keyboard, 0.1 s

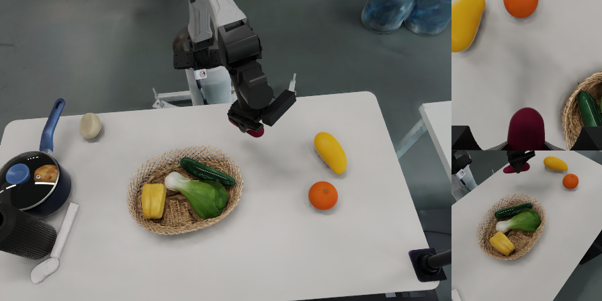R 28 744 465, 25 93 -25, -67 -2 -75, 37. Camera 879, -4 89 46, 100 4 0

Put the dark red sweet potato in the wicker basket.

> a15 r3 s17 e7 x16
